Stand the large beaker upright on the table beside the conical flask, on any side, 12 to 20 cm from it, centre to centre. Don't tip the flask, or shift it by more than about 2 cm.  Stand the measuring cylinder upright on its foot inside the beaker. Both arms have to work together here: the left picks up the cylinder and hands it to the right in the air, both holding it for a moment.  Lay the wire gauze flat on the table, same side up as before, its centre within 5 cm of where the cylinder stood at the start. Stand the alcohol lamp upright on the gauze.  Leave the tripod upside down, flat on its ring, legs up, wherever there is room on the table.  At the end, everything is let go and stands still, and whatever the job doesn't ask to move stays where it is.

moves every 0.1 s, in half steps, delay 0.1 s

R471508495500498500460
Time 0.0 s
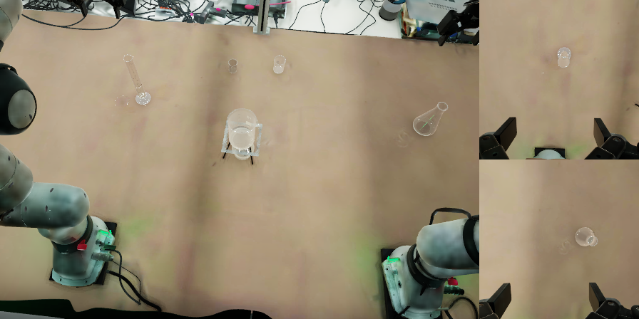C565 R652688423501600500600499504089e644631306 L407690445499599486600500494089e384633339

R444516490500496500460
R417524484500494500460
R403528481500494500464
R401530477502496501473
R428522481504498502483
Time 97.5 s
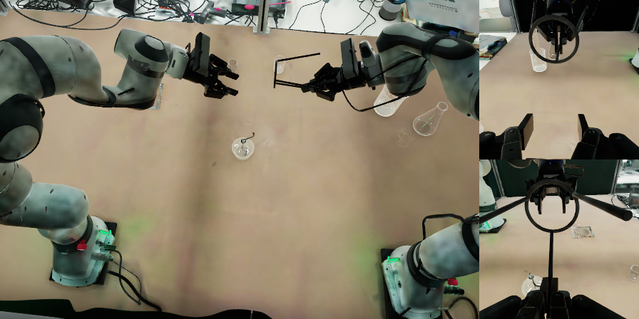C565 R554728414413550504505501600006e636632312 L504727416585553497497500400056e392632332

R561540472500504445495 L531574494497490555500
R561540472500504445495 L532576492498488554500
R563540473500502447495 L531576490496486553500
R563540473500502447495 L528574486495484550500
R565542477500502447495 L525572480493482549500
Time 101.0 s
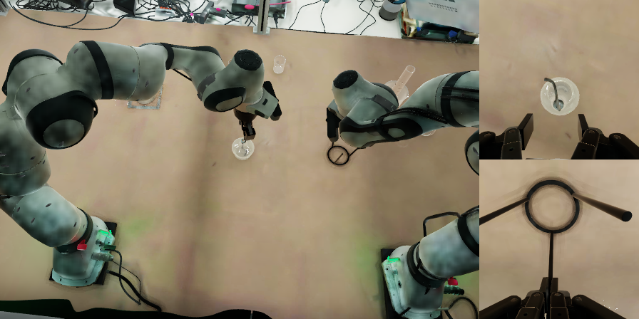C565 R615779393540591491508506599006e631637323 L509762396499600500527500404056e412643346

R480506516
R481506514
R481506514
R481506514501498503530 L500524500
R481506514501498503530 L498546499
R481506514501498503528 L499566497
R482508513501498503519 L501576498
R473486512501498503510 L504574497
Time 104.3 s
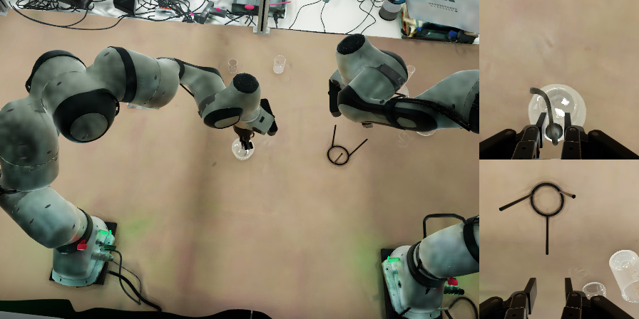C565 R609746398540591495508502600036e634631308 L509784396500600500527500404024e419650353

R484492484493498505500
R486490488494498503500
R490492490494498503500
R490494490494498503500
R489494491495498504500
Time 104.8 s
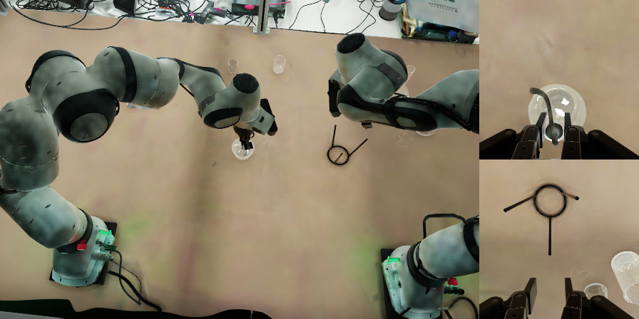C565 R609746397540592494508503600036e634631307 L509784396500600500527500404024e419650353

R490494492
R490494492
R490494492 L502498496
R490494492 L503498495
R490496492 L505498496
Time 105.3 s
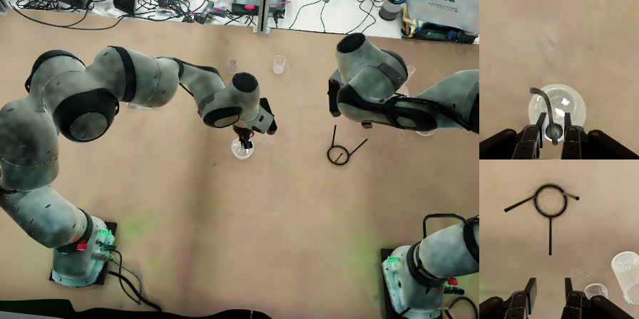C565 R608746397539592493508504600036e634631307 L509784397500600500528500404024e419650353

R492496493 L502498496
R496496495
R496498495
R497498496
R496498498
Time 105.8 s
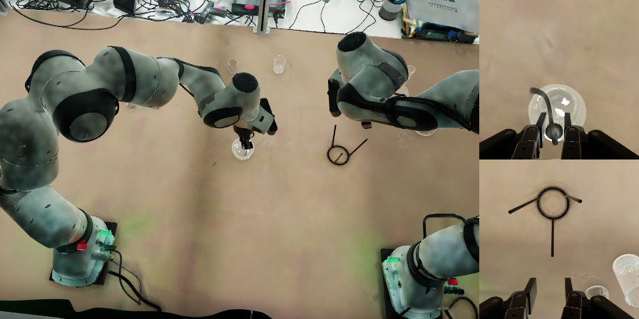C565 R608745397538592493507505600036e634631307 L509784396500600500528500404024e419650353

hold
hold
hold
hold
L500472500
L499444502
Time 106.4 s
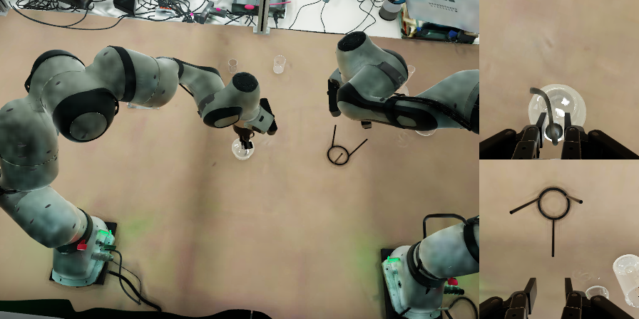C565 R607745396538592492507505600036e634631307 L509783396501600500527499404024e418649353

L478422515
L452408528
L427430542
L410456546
L403480547
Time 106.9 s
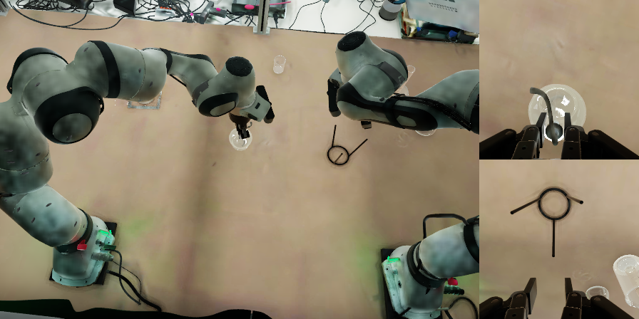C565 R607745396538592492507505600036e634631307 L503770402502600500527500404024e412644349

L426496530
L431500530
L433500534
L426498543
L440496538
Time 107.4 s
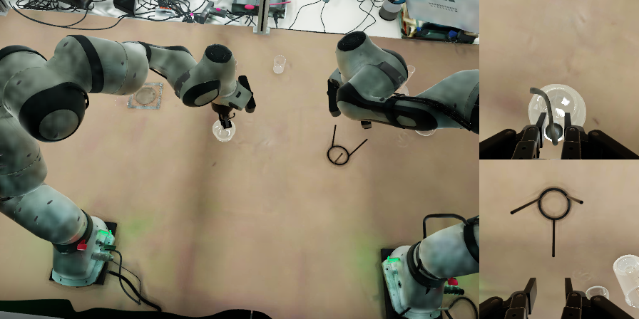C565 R607745396538592492507505600036e634631307 L489770409500600499527499404024e406641348

L437496543
L435496544
L427496549
L442496539
L440496542
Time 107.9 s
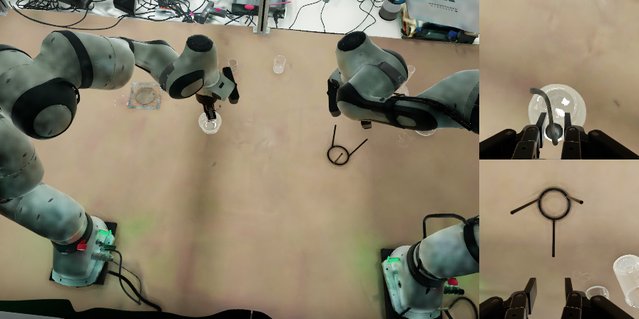C565 R607745396538592492507505600036e634631307 L478769416500600499527499404024e402639348

L437496543
L429496550
L443496541
L439496544
L436496545
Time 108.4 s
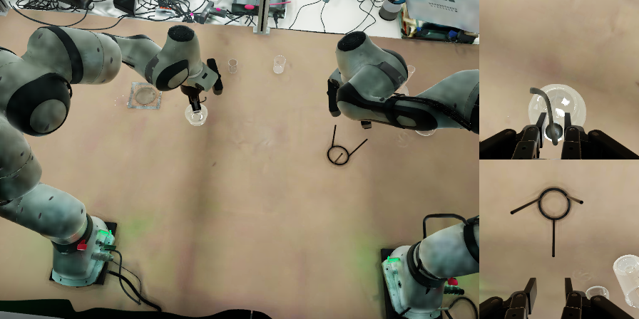C565 R607745396538592492507505600036e634631307 L464769425500600499527499404024e398638348

L429496550
L444496540
L440496542
L439496544
L429496550
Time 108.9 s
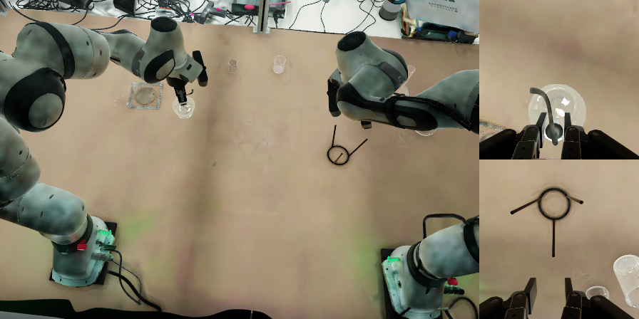C565 R607745396538592492507505600036e634631307 L453769432500600499527499404024e395638349

L443498541
L441498545
L440496547
L432496554
L447496546
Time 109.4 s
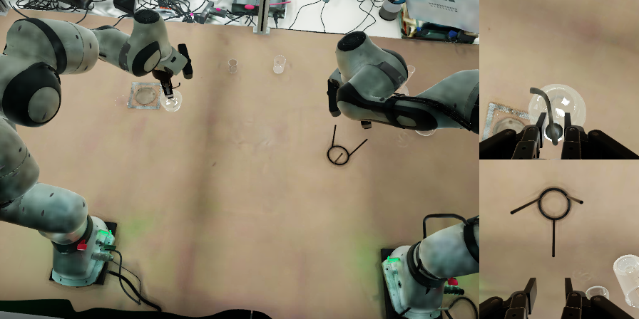C565 R607745396538592492507505600036e634631307 L440769439500600499527499404024e392638350

L444494551
L441494557
L433494563
L448496556
L446500557
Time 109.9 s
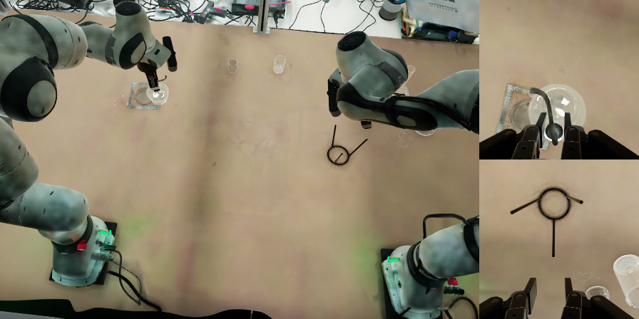C565 R607745396538592492507505600036e634631307 L427768447501600501527501404024e389638351

L445502559
L435506564
L449508554
L449526554
L453540552
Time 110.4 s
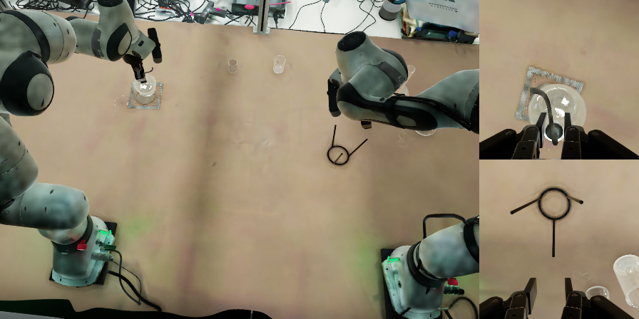C565 R607745396538592492507506600036e634631307 L415767454501600502527502404024e386639354

L467540543
L481552538
L494556531
L502558529
L503548527
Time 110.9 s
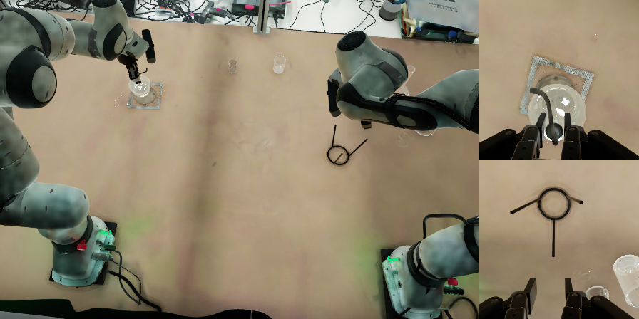C565 R607745396538592492507506600036e634631307 L411773456501600500527500404024e385641358

L502542526
L502536526
L502534526
L500528525
L500528525
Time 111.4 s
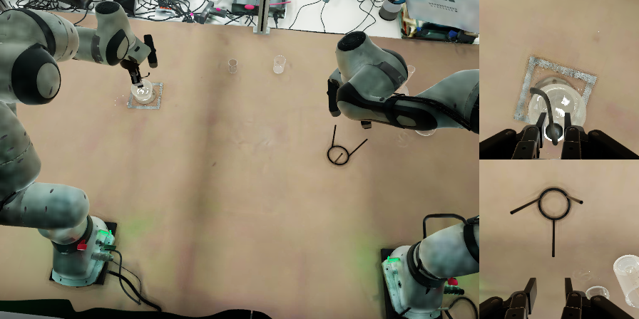C565 R607745396538592492507506600036e634631307 L411779456502600500528499404024e386644361

L499528527
L497530526
L497532526
L498528524
L498522524
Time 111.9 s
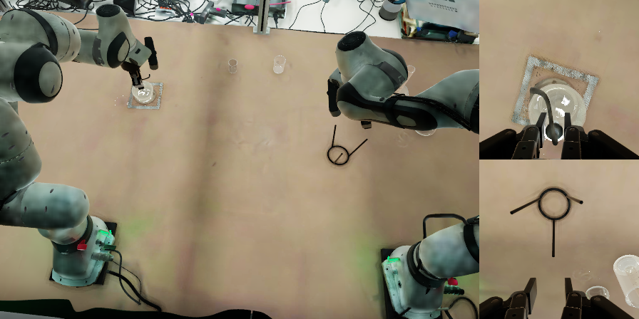C565 R607745396538592492507506600036e634631307 L411782456502600500528499404024e386645363

L500516525
L500514525
L500512525
L498512524
L498514524
L498514524
L498514524
L498514524
L498514524
L500514521
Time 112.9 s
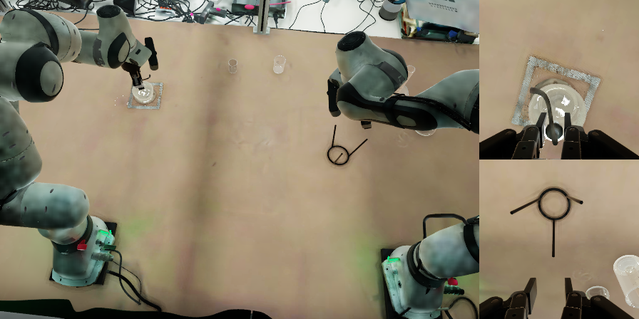C565 R607745396538592492507506600036e634631307 L411783458502600500528499404024e386646364

L499510513
L501506507
L496504503
L496504500
L496504500
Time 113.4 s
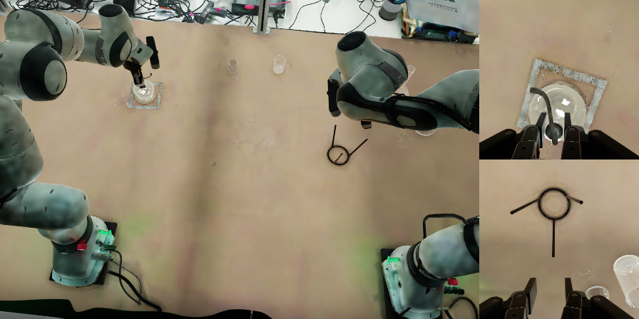C565 R607745396538592492507506600036e634631307 L412784460501600500527500404024e387647366

L496504498
L496504498
L496504498
L496504498
L496504498
L496504498
L496504498
L496504498
L496504498
L496504498
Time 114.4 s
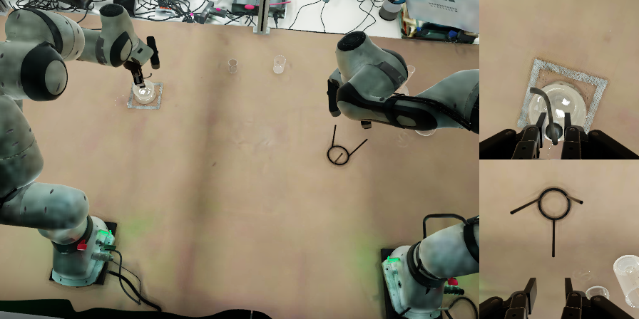C565 R607745396538592492507506600036e634631307 L412784460501600500526500404024e387647366

L496504498
L496504498
L496504498
L496504498499498502540
L496504498499498502540
L496504498499498502540
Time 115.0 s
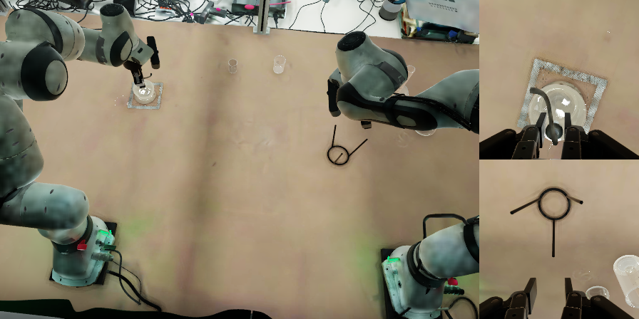C565 R607745396538592492507506600036e634631307 L411784460500600500526500404034e387647366

L501500498500498500532
L507492499501498498523
L509490500503498499514
L509490500503498499505
L508490498
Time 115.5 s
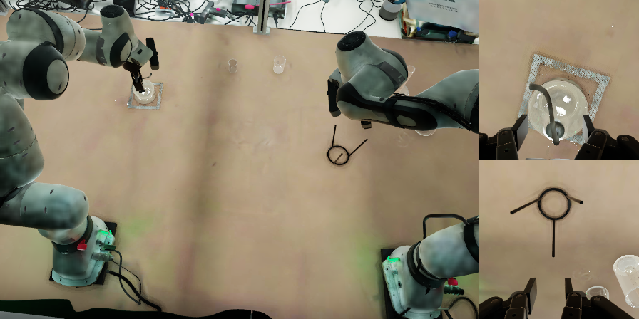C565 R607745396538592492507506600036e634631307 L410785460499600499527499404066e387648367

L507490499
L505490498
L505490498
L505490498
L505490498
L505490498
L507462499
L507432499
L505388498
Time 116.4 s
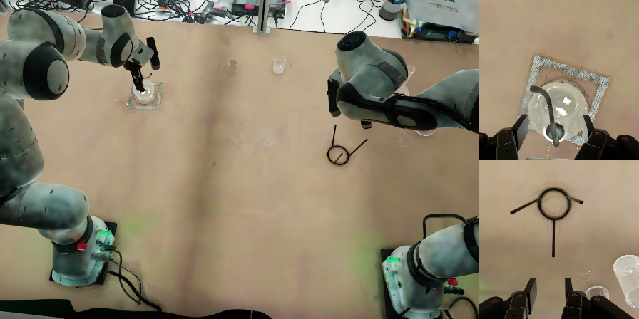C565 R607745396538592492507506600036e634631307 L411784460499600500527500404066e387647366

L504356493
L504336489
L509328484
L511378481
L511430481496500495500
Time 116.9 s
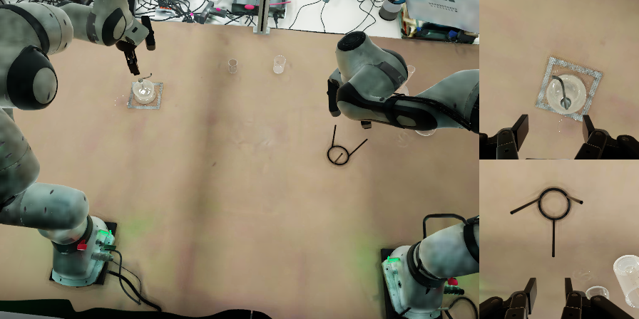C565 R607745396538592492507506600036e634631307 L410756462497600502528503404066e386640356

L511478481494502494500
L511504483494502494500
L512508486494502494500
L511508488497502494500
L513506489497502494500
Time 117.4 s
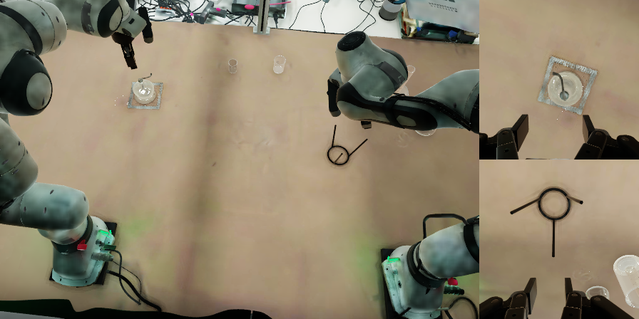C565 R607745396538592492507506600036e634631307 L411753461498600502528502404066e386638352

L513506489497502494500
L511506488497502494500
L510506490497502494500
L510506490496502495500
L510506490496502495500
L510506490496502495500
L510506490496502495500
L510506490496502495500
L509504491496502495500
L506504494
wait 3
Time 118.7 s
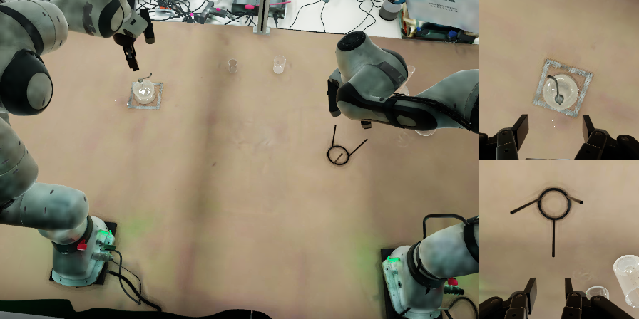C565 R607745396538592492507506600036e634631307 L412754460499600500529500404066e386638352

hold
hold
hold
hold
hold
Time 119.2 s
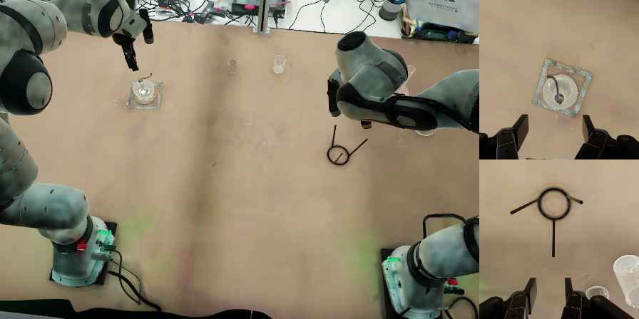C565 R607745396538592492507506600036e634631307 L412754460500600499528500404066e386638352

hold
hold
hold
hold
hold
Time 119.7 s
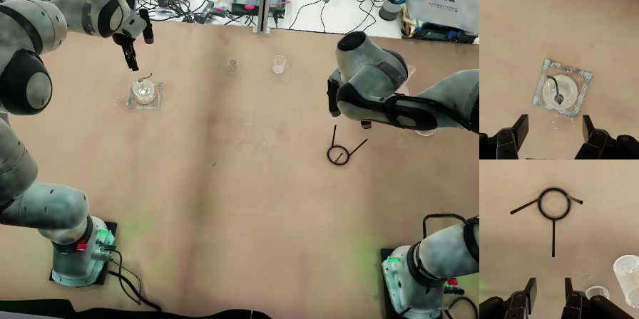C565 R607745396538592492507506600036e634631307 L412754460500600499527499404066e386638352

hold
